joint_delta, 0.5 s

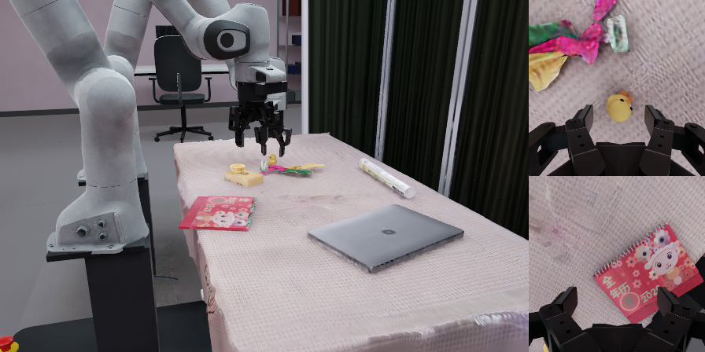R joints 15 -25 -1 -160 -1 135 25, 349 -167 194, 0 0 -100, -83 -56 0, 85. L joints 0 19 -2 -134 1 154 79, 514 228 49, 0 0 -100, -80 60 0, 56. Camera 97 -1265 470, 24 92 -31, 97 -25 0

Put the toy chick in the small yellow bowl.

L498513502502502510494501
